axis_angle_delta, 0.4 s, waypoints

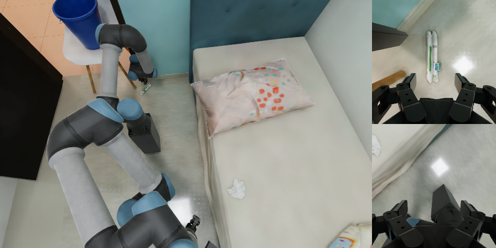R 218 -336 764, 2 1 -100, -66 -75 -2, 85. L -32 825 144, 0 0 -100, 71 -71 0, 62. Camera 235 -224 1492, 5 39 -92, 99 -13 0

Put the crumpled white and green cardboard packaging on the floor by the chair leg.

done
